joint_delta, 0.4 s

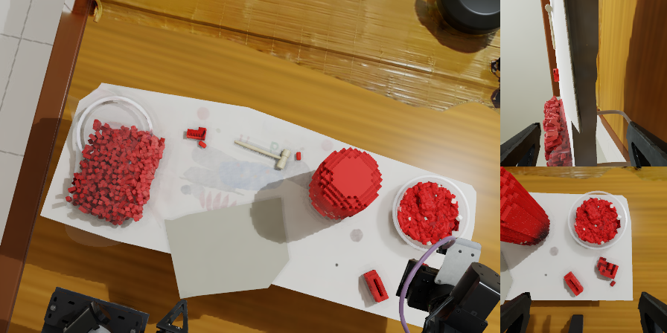R joints -13 74 92 -79 -7 -11, 274 -319 327, 49 1 -87, 0 -100 -1, 79. L joints -120 137 42 -55 -60 -64, 71 106 5, 97 -5 -25, -24 2 -97, 63. Camera 178 -11 1479, 16 4 -99, 28 -96 0

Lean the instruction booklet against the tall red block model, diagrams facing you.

R500500500500500500501 L649435402766374751501
